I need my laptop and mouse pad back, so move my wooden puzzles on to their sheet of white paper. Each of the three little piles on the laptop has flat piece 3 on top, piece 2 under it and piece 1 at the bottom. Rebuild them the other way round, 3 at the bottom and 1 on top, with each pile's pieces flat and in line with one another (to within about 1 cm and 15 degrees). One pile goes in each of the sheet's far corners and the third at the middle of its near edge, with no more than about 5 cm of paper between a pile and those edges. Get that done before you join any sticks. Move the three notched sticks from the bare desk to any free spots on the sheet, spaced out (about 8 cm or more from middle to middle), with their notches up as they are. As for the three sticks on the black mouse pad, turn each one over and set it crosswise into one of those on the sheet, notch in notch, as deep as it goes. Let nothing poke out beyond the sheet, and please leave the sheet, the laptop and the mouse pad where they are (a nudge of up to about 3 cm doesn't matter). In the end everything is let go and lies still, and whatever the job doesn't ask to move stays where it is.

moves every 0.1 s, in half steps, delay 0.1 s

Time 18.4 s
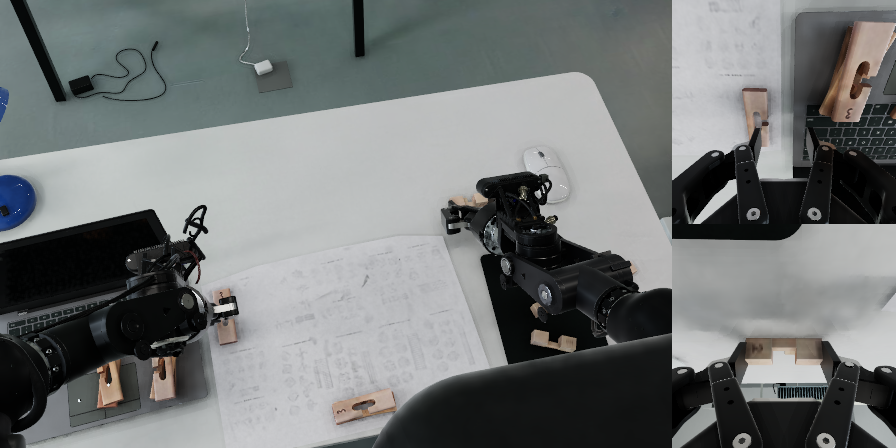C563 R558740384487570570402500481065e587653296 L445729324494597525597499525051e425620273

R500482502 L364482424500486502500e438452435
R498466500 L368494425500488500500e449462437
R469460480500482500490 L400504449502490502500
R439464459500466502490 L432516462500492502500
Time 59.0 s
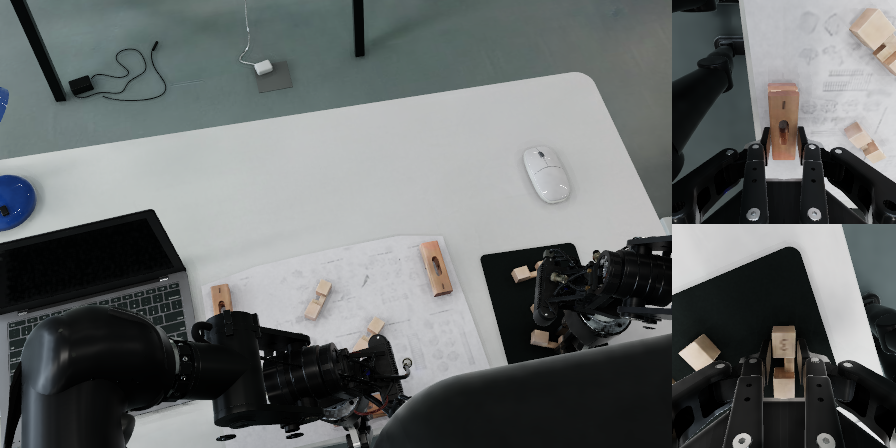C563 R589740321500600500479500402022e610620302 L511734295525597506522500402037e449628284

R496502499500500500490
R496502499500498500490 L500480500498498498500
R498502500500498500490 L500460498497496495500
R496482499 L495420507489478475540
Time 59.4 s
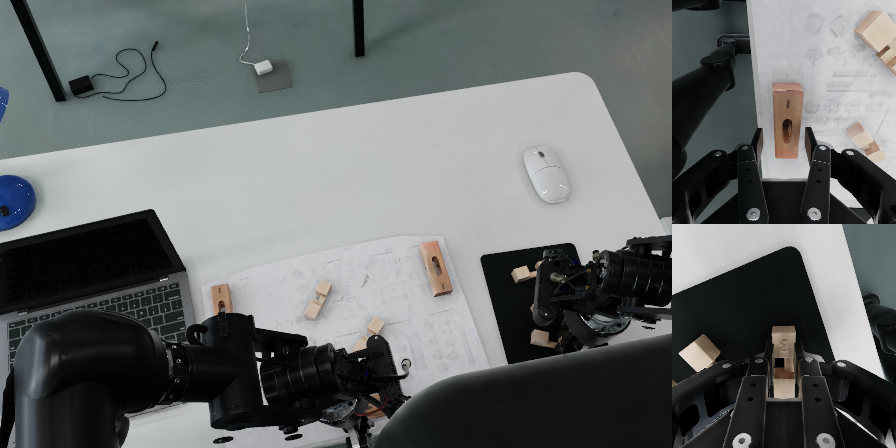C563 R589740321500600500479500402019e611619301 L511731294527596505524498403047e443627282

R496464499500500502490 L492390511482460456540
R479428502502498519490 L475392522478448449529
R463402501506498534490 L472406517474446446511
R443388499509498549490 L470424516473444444500
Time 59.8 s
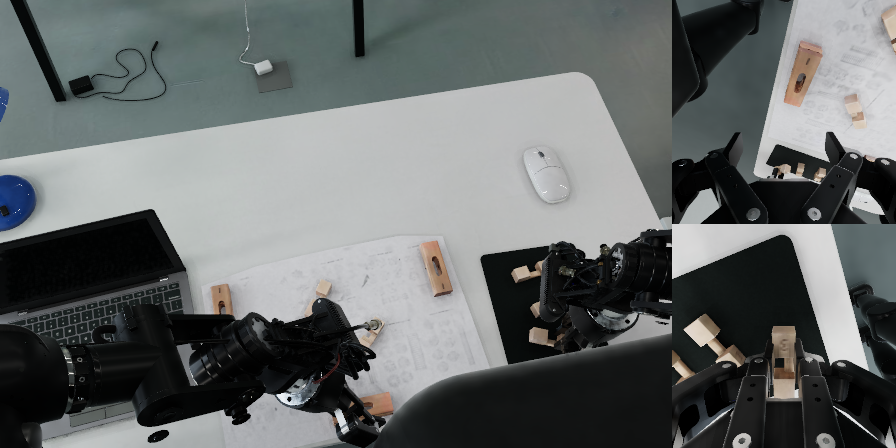C563 R585730320491600500481498402019e615613299 L512711295555583502544474414086e428621275

R425388499511498559490 L471434515471446443500
R409398496509498565490 L469448512471446443500
R402408493509498565490 L471456515471444443500
R393424487509498567490 L471466511468446445500
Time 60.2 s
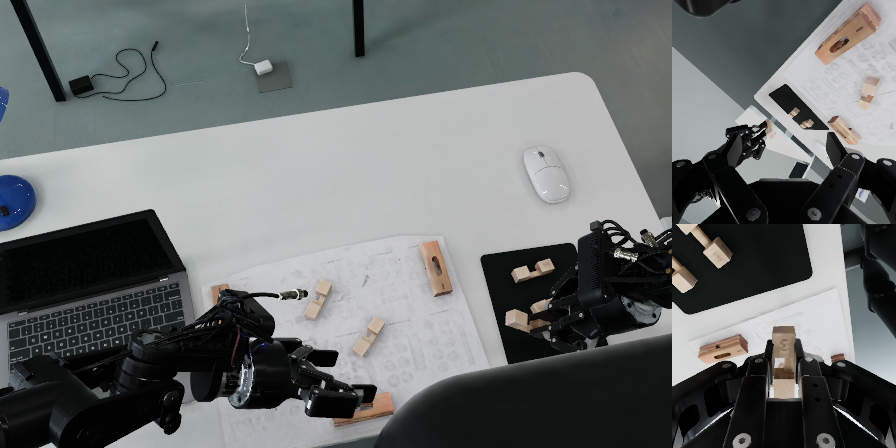C563 R567709319450586505485497401019e626605288 L508696299583554515551437442087e414624259

R387436484509496567490 L471470511470446445500
R382452479507496565490 L471478511471446443500
R376462477506494562490 L472484507469448443500
R371472472504494560490 L474492507469450443500
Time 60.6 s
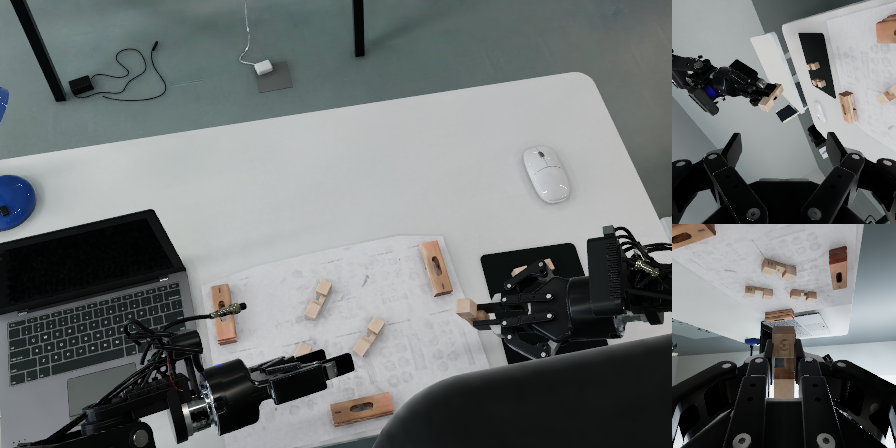C563 R543695316415552509489498401019e627612288 L503688302589521541534409475087e411632246

R369478474505494558490 L476492507471450443500e517572424
R365486469504492554490e450630515 L483502503478464459500e520562429
R365490471502492549490e453658480 L489512494482476470500
R401498476499498536490 L495510497489488485500
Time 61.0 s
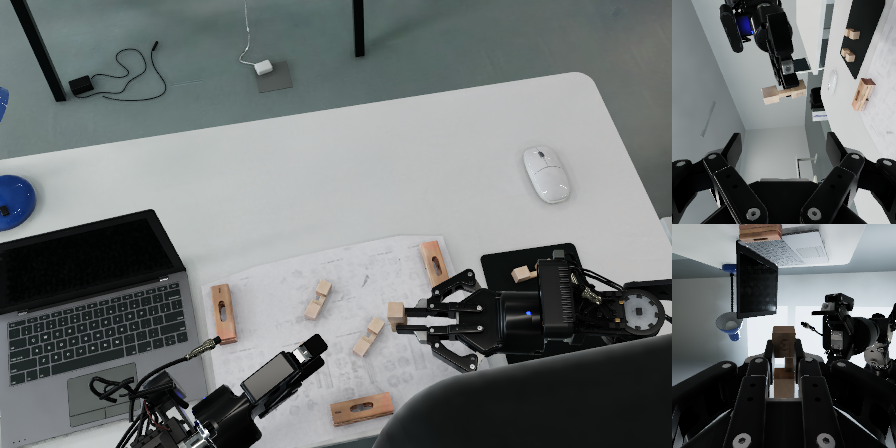C563 R516688313401514505495501400019e618632294 L498685305577501564504400497087e413643235

R433506480498500522490 L500506498497496495500
R465502489498500510490 Le506510479
R487500495e494520491 Le504510480
Re502510492 L501508494
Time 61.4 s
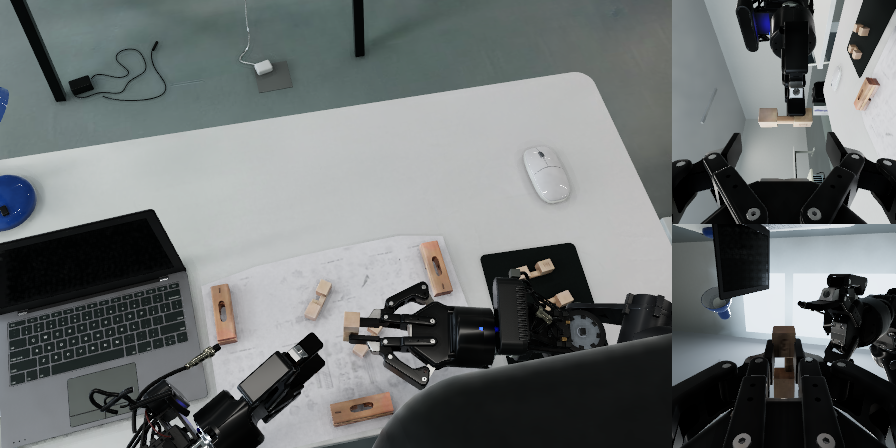C563 R505689310400500505495500400019e612647290 L498685305574499567500400498087e414646231

L501504496
hold
hold
hold
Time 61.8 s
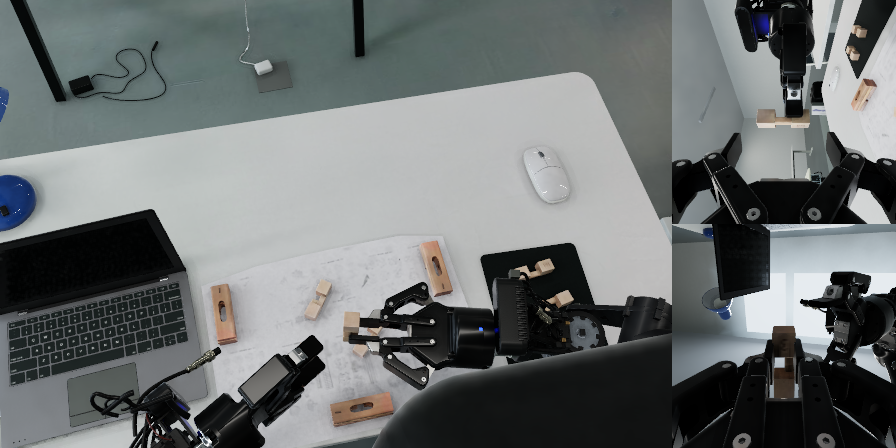C563 R505689310400500505495499400019e612648289 L498686305574499567500400499087e414646230

hold
hold
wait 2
L512500513
L522500523
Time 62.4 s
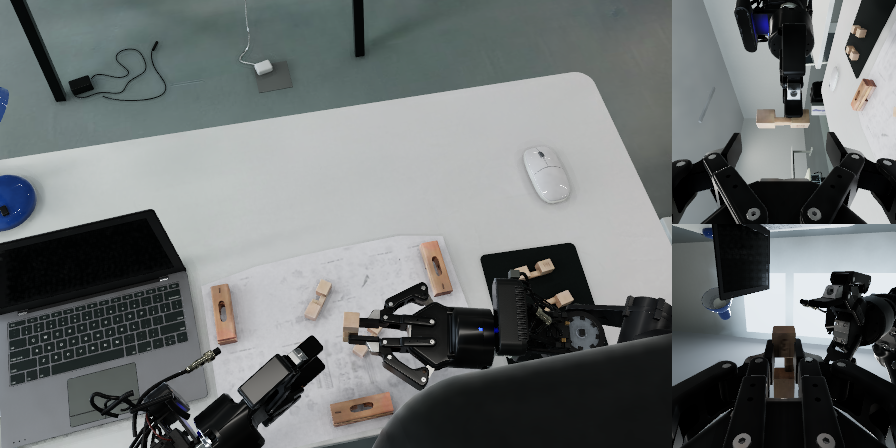C563 R505689310400500505495499400019e612648289 L498686305574500567500400500087e415647230

L530496533500502500500
L533494537e523528509
L529494530e523528498
L522502514
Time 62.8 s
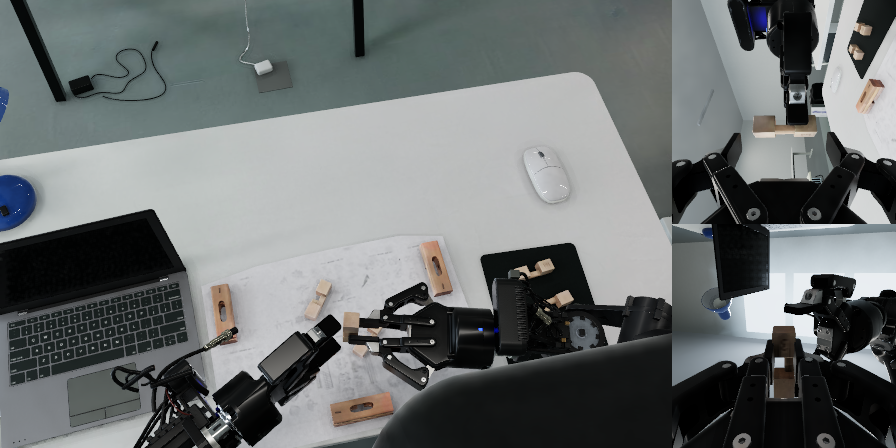C563 R505689310400500505495500400019e612648289 L504685311575500566501400499087e418650233

L511502506
L504498503
L500500502500500500463
L500500502500500500463e507510483
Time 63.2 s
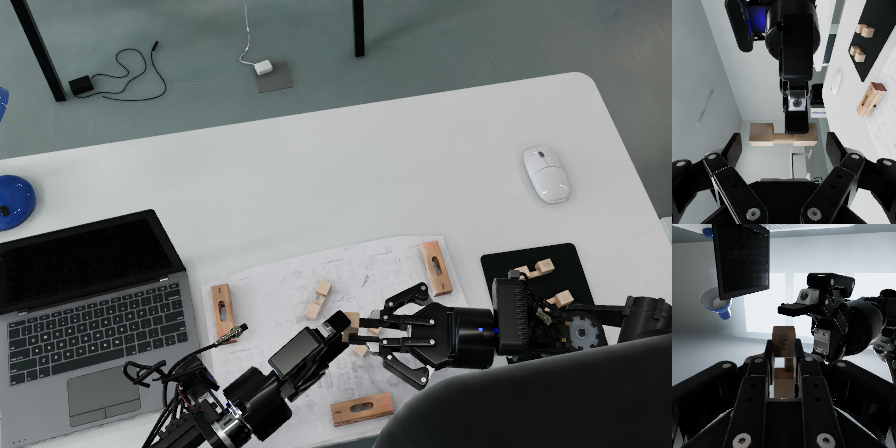C563 R505689310400500505495500400019e612648289 L506686312575500566500400500082e420652233

L500500502500500500473e507510483
L500502500498498498486
L500500502500500500486
L500500502500500500486
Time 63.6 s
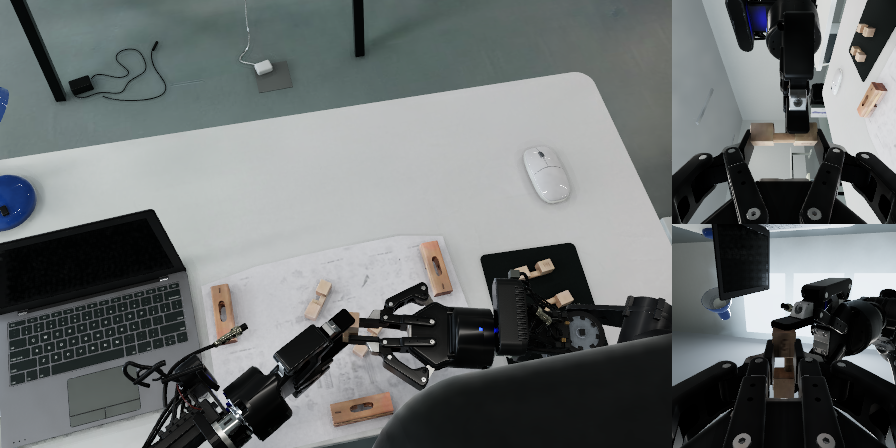C563 R505689310400500505495500400019e612648289 L506686312575500566500400500065e420653231

hold
hold
hold
hold
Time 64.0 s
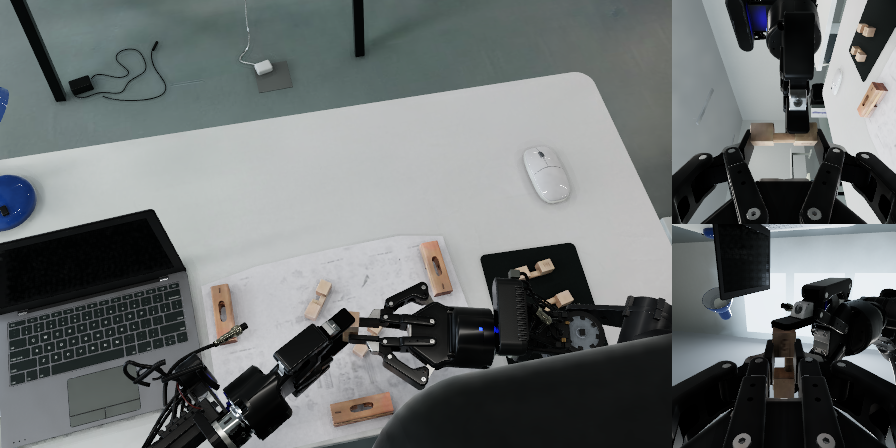C563 R505689310400500505495500400019e612648289 L506686312575500566500400500065e420653231

hold
R500500500500500500527
R500500500500500500527
R500500500500500500520
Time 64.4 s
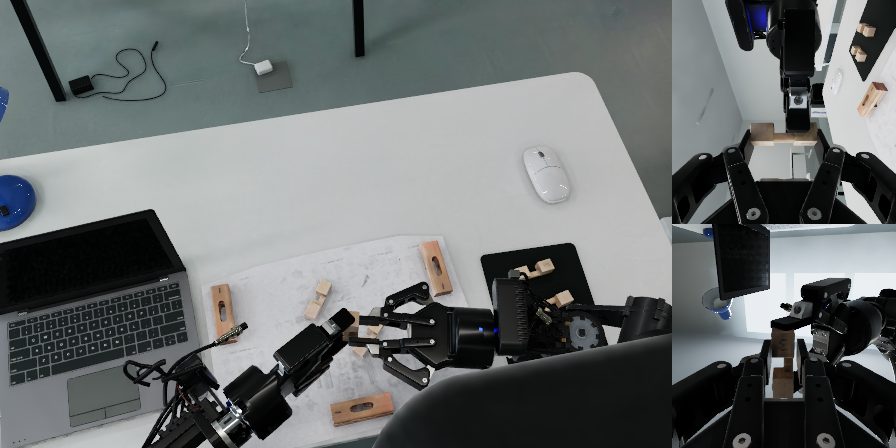C563 R505689310400500505495499400033e612648289 L506686312575500566500400500065e420653231

hold
hold
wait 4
R522498500
R543498498
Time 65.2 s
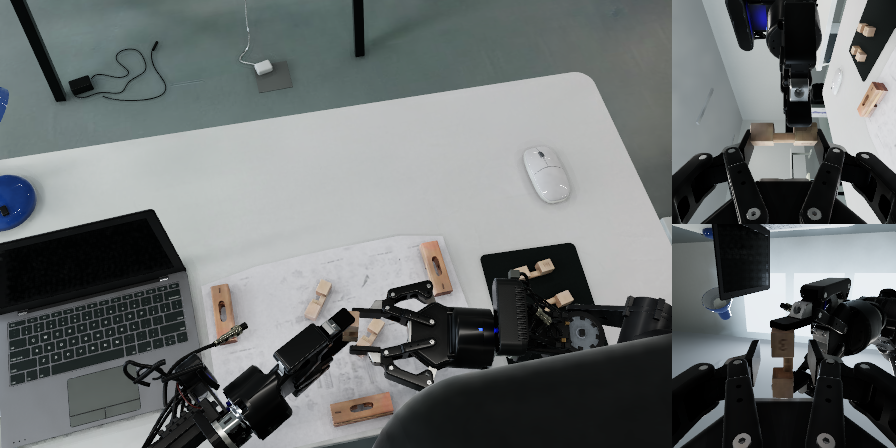C563 R505688310400500505495500400044e613648289 L506686312575500566500400500065e420653231

R580506510502498490500e551480469 L486500487
R602506522504498482500e561462469 L471500474
R624512545507496463492 L467508510507506528490e479478494
R631518551510492449492 L473516552513510556490e478470528
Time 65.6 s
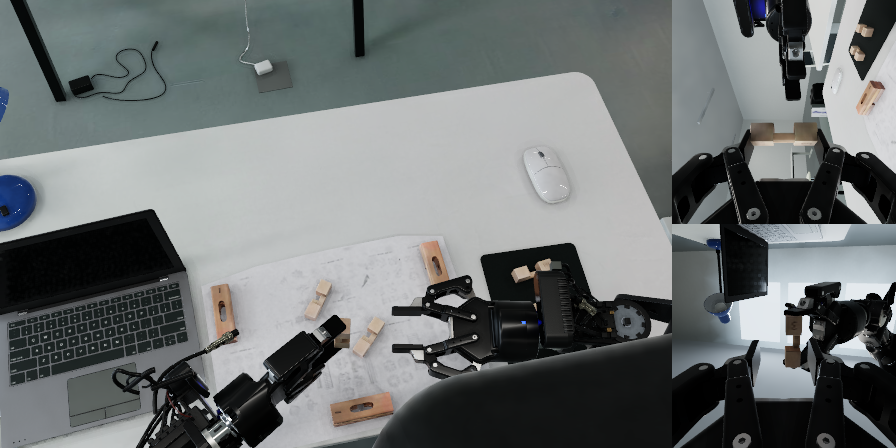C563 R521690311400509501499501400043e621642285 L503686311575503566504400500065e418651230

R634518563514490442495 L474520578520514573490
R633524559514488438500 L477530583524518584490
R630530563517488434500 L477544583527518589490
R628532566520484429500 L482554580527518589490
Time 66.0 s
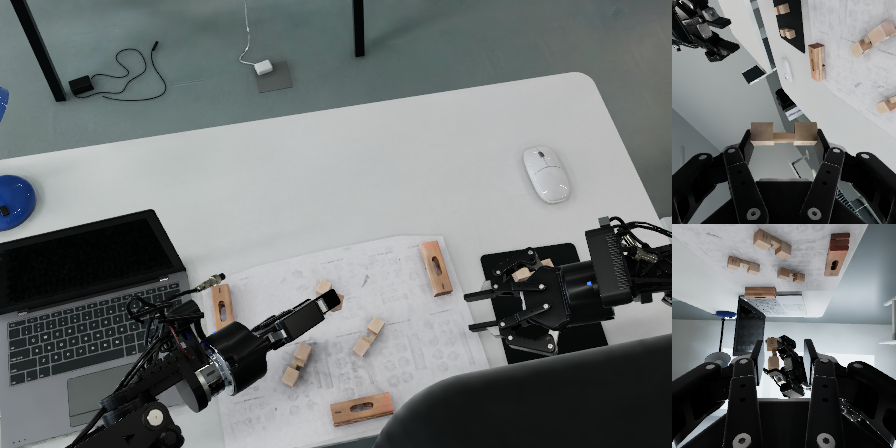C563 R547697319413549494510505401037e626622288 L497695324571536561555418485065e416645241

R617536568520482429500 L487576573523518588490
R606546562518482430500 L493588568524520586490
R598564552516482430500 L499604555522518576490
R593578545514484431500 L503614545518514565490
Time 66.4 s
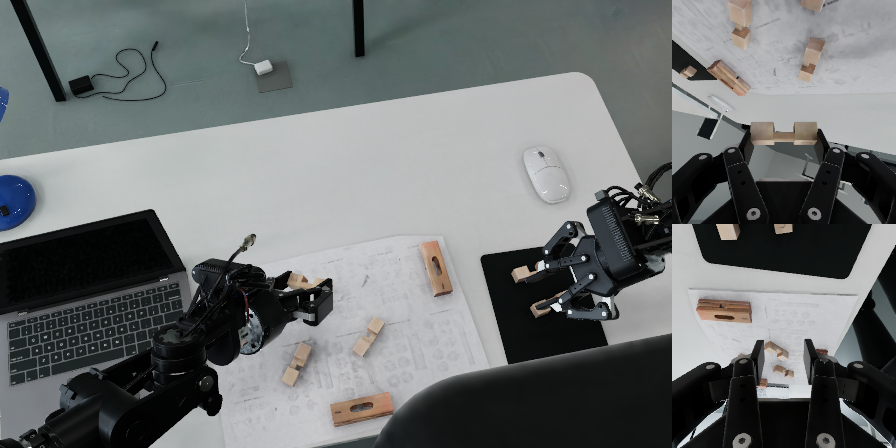C563 R573708330451587493525507404037e617607297 L491714338544565562590471466065e423644256

R575594535513484437500e412514554 L509594524510510543490
R562606529511484443500e397536555 L518562514506508522490
R535584517506486460500 L511530508504504509490
R515564507503492476500 L508508502
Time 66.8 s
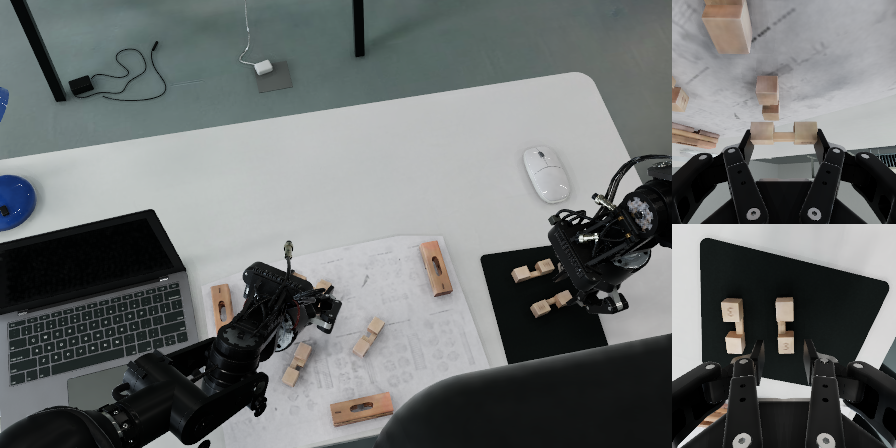C563 R589727337492600499537502407037e603610305 L491731343529571564592500460065e435649264

R508534502500496488500 L504500499
R501512496e480506506
Re489496504
hold
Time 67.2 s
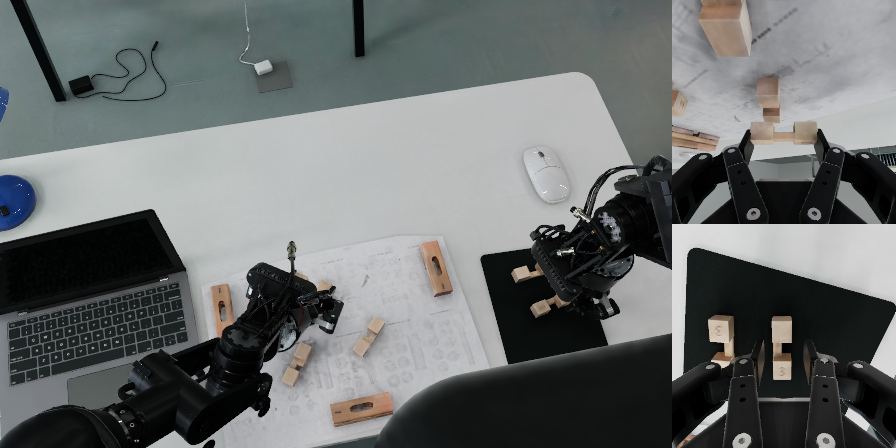C563 R591733338500600499539499408037e597615307 L491732343528571565591500460065e436650264

R497500504
hold
hold
hold
